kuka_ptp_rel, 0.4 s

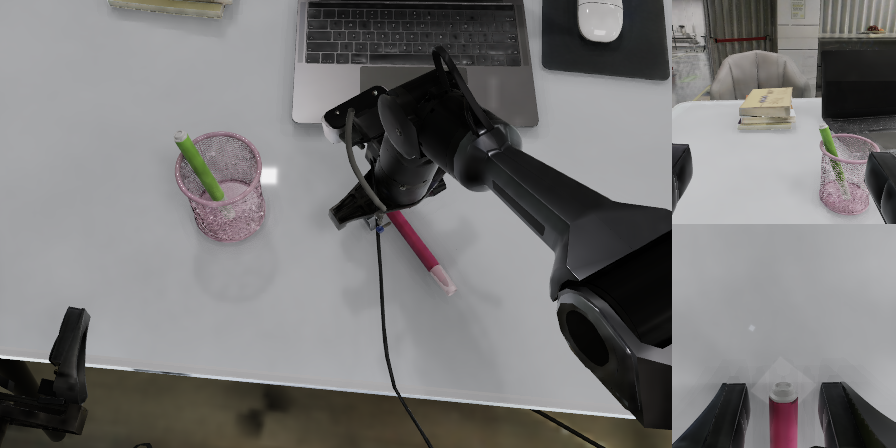R joints 32 128 -100 0 54 0, 394 -30 14, 10 7 -99, 59 -81 0, 34. L joints -7 3 0 -3 4 3, 180 271 197, 100 -9 2, -9 -99 -6, 89. Camera 8 4 733, 45 3 -89, 7 -100 0

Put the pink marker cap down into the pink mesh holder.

R: PTP_REL {A1 0.03, A2 -0.11, A3 0.28, A4 0.42, A5 -0.46, A6 -0.34}
R: GRIP(5.3)
